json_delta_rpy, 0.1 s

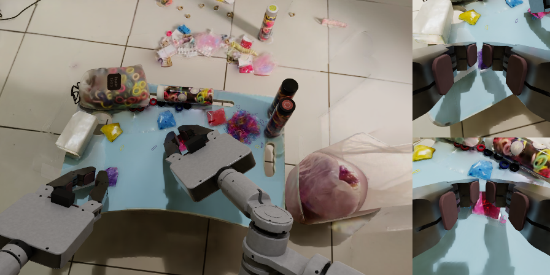R 632 -14 21, 62 35 -70, 49 -87 0, 23. L 520 185 34, 68 -25 -69, -35 -94 0, 22. Base. Camera 277 -34 884, 37 -6 -93, -4 -100 5

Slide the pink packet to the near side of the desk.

{"right": {"position": {"x": -7.4, "y": -2.0, "z": 0.3}}, "left": {"position": {"x": -3.8, "y": -3.5, "z": 8.2}, "rotation": {"roll": 0.0, "pitch": 0.1, "yaw": -1.0}, "grip": 0.64}}
